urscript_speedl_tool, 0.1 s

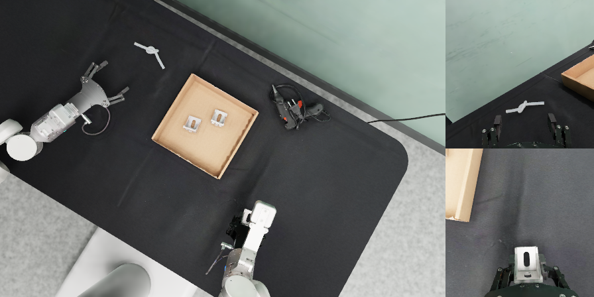R 64 839 -118, 17 87 46, 93 0 -36, 35. L -267 808 232, 74 13 66, 59 35 -73, 70. Camera 889, 0 100 7, 100 0 0

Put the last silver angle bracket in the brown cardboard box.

speedl(in_tool([0.034, 0.000, -0.031, -0.01, 0.06, 0.00]), a=5) # right
rq_move(255) # right
speedl(in_tool([0.000, 0.000, 0.000, 0.00, 0.00, 0.00]), a=5) # left
rq_move(0) # left
